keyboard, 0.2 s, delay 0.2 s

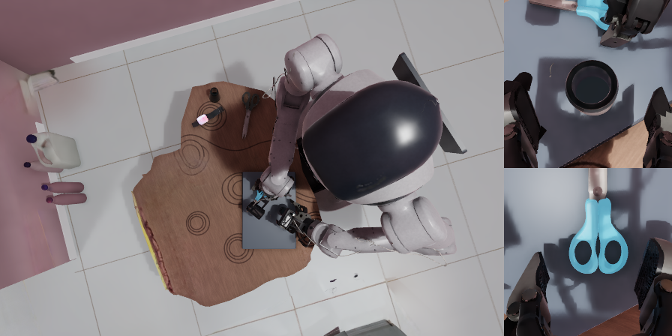R 51 1361 -21, -15 97 -18, -78 0 62, 80. L 133 1311 -98, -64 67 37, 50 0 87, 91. Camera 1398, 0 100 6, 100 0 0

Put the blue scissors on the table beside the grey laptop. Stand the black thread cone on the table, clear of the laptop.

R> s1 x75 L> x66
